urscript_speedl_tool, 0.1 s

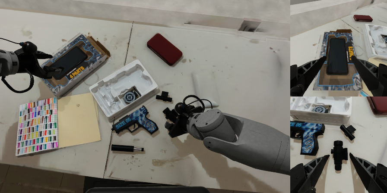R 107 793 220, -33 87 38, 75 0 66, 67. L -349 725 422, 49 75 44, 70 -4 -71, 82. Camera 806, 0 93 36, 100 0 0

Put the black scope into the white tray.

speedl(in_tool([-0.004, 0.000, -0.006, -0.03, -0.04, -0.03]), a=5) # right
rq_move(171) # right
speedl(in_tool([0.000, 0.000, 0.000, 0.00, 0.00, 0.00]), a=5) # left
rq_move(0) # left
